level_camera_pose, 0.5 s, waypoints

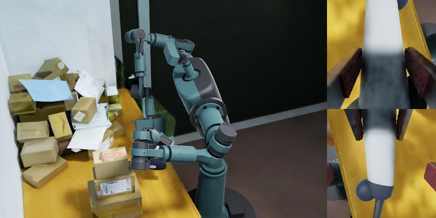R -62 1208 1428, 5 89 -45, -100 1 -9, 86. L -56 1230 1374, -3 88 47, 100 -1 9, 39. Base. Head 0 72. Camera 1350, 0 56 83, 100 0 0
R485802607505589455400501491086 L486807593497588547600499509039 B500500500 E500500

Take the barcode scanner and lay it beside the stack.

R485800608505589455400501491086 L486807593497588547600499509000
